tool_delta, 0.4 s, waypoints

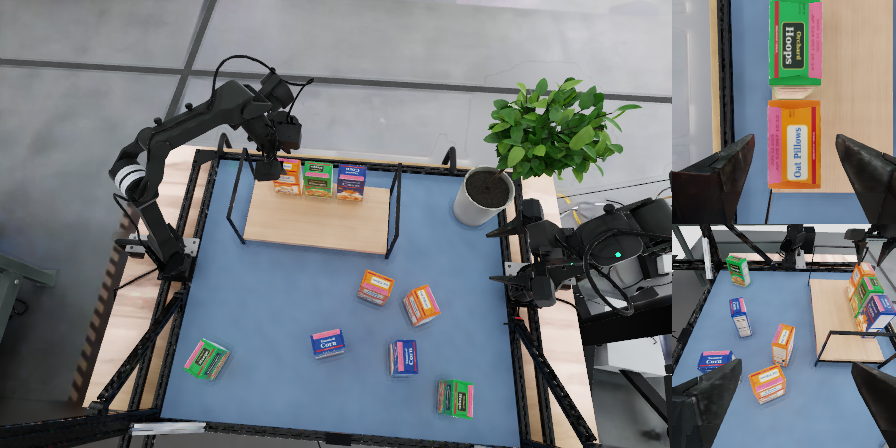R 308 672 225, -81 59 7, 9 0 100, 80. L -118 833 532, 34 94 -4, -11 0 -99, 60. Camera 1016, 1 92 39, 100 -2 0

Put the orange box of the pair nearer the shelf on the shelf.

R500500500 L511500469500500500501
